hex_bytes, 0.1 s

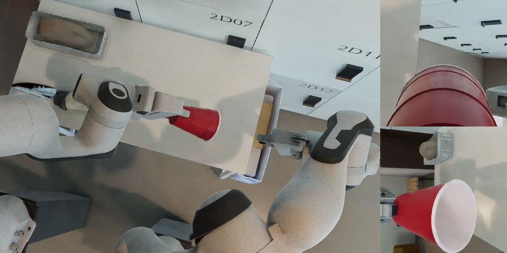R 192 1130 144, -93 30 21, 30 95 -7, 26. L -32 1150 215, 86 48 -17, 47 -88 -8, 62. Camera 1346, 0 99 16, 100 0 0

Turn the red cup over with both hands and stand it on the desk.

7F97FB7F37EB8107FCAAC7EB7AE7D99237F3808357
